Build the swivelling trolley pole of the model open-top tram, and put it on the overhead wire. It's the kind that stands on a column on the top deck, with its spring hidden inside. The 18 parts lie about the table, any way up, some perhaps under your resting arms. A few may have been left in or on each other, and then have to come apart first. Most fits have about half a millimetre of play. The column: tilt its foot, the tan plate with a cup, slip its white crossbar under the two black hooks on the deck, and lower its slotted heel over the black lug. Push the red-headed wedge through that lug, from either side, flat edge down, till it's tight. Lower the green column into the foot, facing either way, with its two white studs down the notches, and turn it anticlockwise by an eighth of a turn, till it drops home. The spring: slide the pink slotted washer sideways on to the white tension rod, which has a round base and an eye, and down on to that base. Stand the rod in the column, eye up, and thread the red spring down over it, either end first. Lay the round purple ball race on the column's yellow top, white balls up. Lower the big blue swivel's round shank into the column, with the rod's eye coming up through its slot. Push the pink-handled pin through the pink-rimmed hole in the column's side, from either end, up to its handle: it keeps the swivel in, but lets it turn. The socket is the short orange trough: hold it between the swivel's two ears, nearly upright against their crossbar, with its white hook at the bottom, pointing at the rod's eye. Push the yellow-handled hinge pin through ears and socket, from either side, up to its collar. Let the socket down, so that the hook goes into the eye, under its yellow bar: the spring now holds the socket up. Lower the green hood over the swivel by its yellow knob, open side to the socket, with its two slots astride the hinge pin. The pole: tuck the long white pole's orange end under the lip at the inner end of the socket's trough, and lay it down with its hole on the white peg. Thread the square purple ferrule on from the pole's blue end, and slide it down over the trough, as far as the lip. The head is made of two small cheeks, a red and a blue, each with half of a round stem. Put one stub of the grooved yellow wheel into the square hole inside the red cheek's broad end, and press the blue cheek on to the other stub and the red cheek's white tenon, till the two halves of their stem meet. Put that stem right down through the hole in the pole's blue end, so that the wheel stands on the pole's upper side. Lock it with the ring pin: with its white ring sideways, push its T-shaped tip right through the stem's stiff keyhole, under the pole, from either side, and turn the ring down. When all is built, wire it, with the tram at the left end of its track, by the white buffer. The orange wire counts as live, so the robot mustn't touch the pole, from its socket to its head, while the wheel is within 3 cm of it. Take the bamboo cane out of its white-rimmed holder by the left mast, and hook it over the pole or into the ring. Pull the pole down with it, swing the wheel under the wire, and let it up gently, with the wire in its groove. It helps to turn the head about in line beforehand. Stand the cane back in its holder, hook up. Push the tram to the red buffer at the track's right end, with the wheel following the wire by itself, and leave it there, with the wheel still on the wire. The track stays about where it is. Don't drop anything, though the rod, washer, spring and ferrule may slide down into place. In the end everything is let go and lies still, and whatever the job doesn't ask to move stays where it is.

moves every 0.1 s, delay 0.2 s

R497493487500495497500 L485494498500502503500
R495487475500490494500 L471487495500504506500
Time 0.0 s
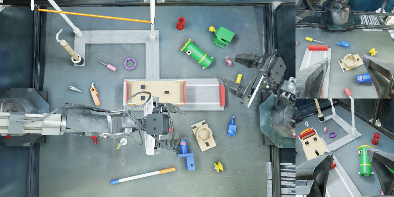C585 R546669288416532544549509587058 L522670245592539499503491400058

R493474458500483492500 L454474493500506508500
R494466449500479490500 L443467492500508509500
R501461444501477489500 L436467492502508509500
R506459442501477488500 L433469492503508509500
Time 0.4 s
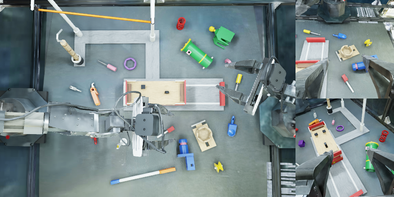C585 R545666279415541533538505592058 L510667243588548494499490401058

R514459444502477489500 L433471494504507508500
R519457445502477490500 L432473493505507507500
R526457450502478493500 L432475495505506505500
R530457452501477495500 L432477493505506505500
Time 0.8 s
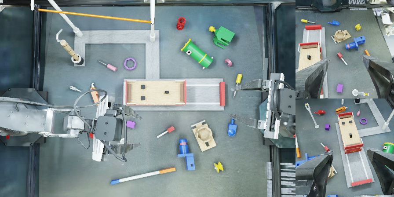C585 R548654259416554510511499599058 L487656242582557488491492401058

R530461460500480498500 L432477494505506503500
R529466466499482500500 L433478496504506502500
R518477479499489501500 L433479498503505501500
R507486490499495501500 L434482499502504500500
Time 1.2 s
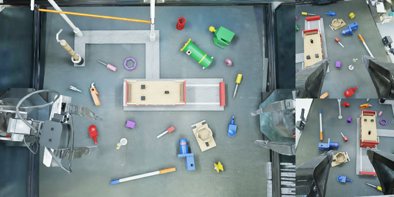C585 R558642244420559490486498599058 L463646241579560487486497401058

R501492497 L441484499501504499500
R499494499 L448487500501504498500
R499494498 L470494500501503499500
R499494498 L489500499
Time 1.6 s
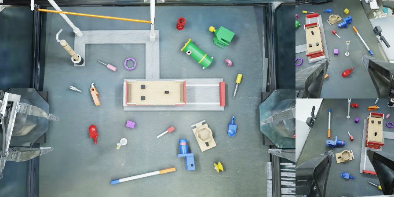C585 R561639240421559484479498598058 L440638241580558484482499402058

R499496499 L500503498
R499498499 L502503499
L503503498
L503503498
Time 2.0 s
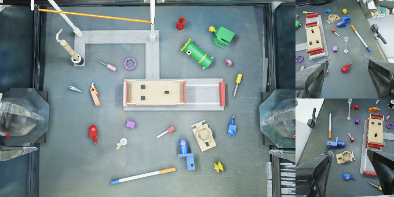C585 R561638240420558484479498598058 L434637241581557483480499402058

L503503498
L502502498
L501501499
hold
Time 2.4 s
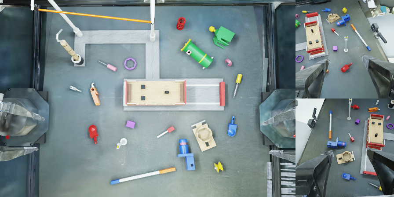C585 R561638240421558484479498598058 L434637241580558483480500402058

hold
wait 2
R493512498497503493492
R487525496495506485492
R480542494492511475487
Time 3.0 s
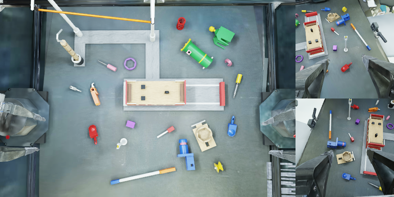C585 R560638240421559484479499598057 L435638241579558483479500402058

R476553493491515470491
R474559492492518468487
R475561492493519468491
R477560492495520470488
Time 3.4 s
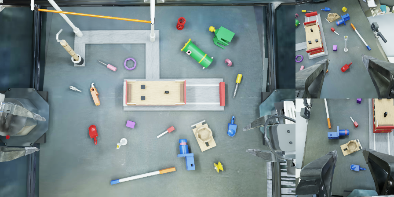C585 R553653237439579487496513599042 L435638241579558483479500402058

R478560492496521472492
R480560492498522474493
R481559493499523476500
R486559494501523477500
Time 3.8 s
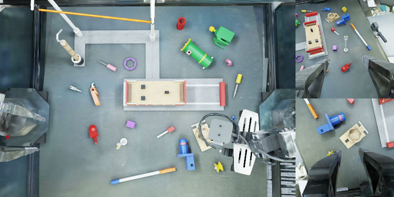C585 R545676235471595493529515595028 L435638241579558483479500402058

R490560495502524477500
R495547497502515485500
R499534499501507493500
R500515500
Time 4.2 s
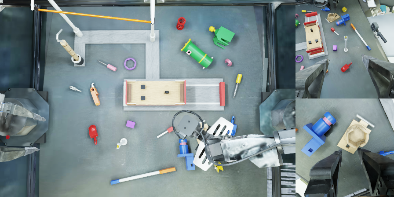C585 R540698232499600499558501582026 L435638241580558483479500402058

R502504501
R505498501
R506497502
R506497502
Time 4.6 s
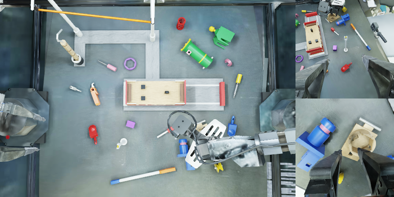C585 R538705232502600500561499579026 L435638241580558483479500402058

R506497502
R505496502
R503496501
R501497501
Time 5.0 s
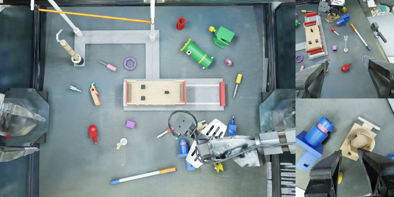C585 R539705232502600500561499579026 L435638241580558483479500402058

R500498501
hold
hold
hold
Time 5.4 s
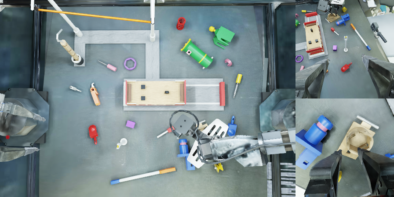C585 R540704232502600500561499579026 L435638241580558483479500402058

R499504500
R499509500
R499513500
R500516500
R500513500
R500512500
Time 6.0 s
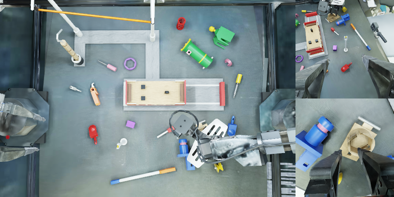C585 R539706232501600499561500579026 L435638241580558483479500402058

R501512500
R501511500
R502512501
R502513501
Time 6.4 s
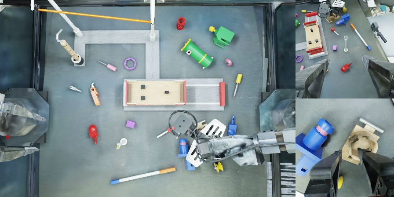C585 R539709232501600499561500579026 L435638241580558483479500402058

R501512500
R501508500
R502506500
R501505500
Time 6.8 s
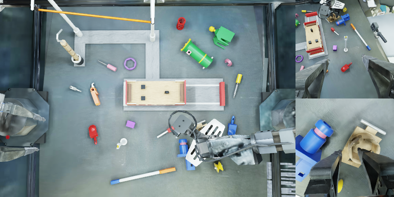C585 R539712232501600499561500579026 L435638241580558483479500402058

R502505500
R502505501
R501504501
R501503500
R501502500
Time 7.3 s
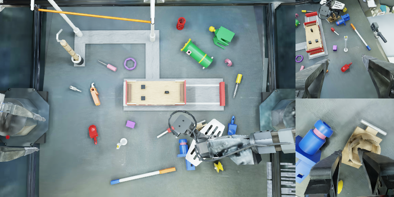C585 R539712232501600499561500579026 L435638241580558483479500402058

hold
hold
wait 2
R500500500500500500474
R500500500500500500474
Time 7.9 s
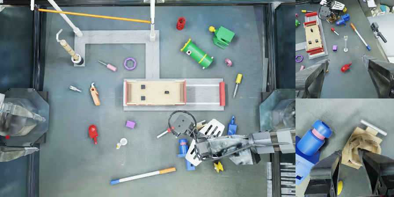C585 R540713232502600500561499579026 L435638241580558483479500402058

R500500500500500500487
R499500500500500500495
R500500500500500500495
R500500500500500500495
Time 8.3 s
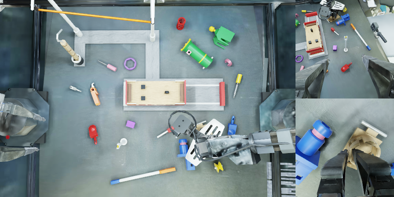C585 R540713232502600500561499579006 L435638241580558483479500402058

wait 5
R500493500
R500486500
R499477500
R495468499
R488464501500487497495
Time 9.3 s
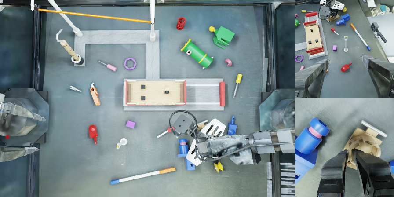C585 R541712232504600500561497579006 L435638241580558483479500402058

R483463505501474491495
R472462513501466489495
R464463520501464488495
R456465529500465490495
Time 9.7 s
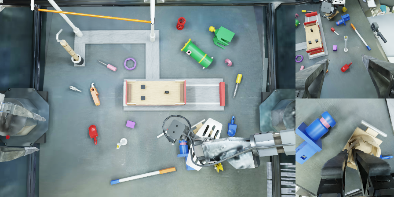C585 R538701233511599503542493591006 L435638241580558483479500402058

R454467534499466490495
R455473542496470490495
R457478548494474489495
R461482552492479490495
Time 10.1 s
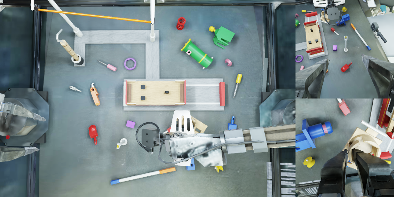C585 R524691242524597509495492600006 L435638241580558483479500402058

R464485552491482491495
R471487545487482492495
R476487538484481492495
R486493522487486495495
